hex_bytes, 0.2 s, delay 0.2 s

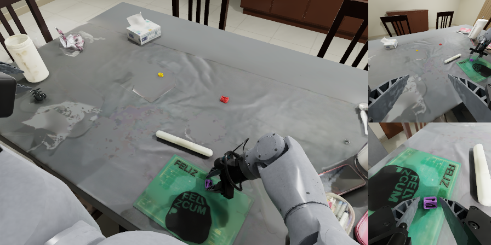R 76 692 348, -64 77 9, 14 0 99, 41. L -428 408 497, 64 59 49, 60 2 -80, 83. Camera 714, 0 76 65, 100 0 0

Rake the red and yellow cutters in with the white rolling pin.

7C67CC5C473781F8D36927FC8D2A8C6A67B7902137
